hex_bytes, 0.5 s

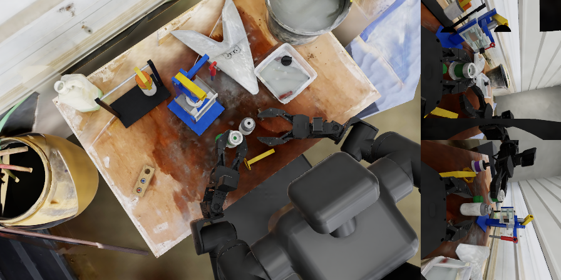R 168 1156 192, -98 22 4, 4 0 100, 75. L 78 1079 150, 24 21 95, 91 29 -30, 46. Camera 1210, 0 99 12, 100 0 0

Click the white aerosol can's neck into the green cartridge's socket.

80A80D8DC8028188084CF800800800800800800FEE
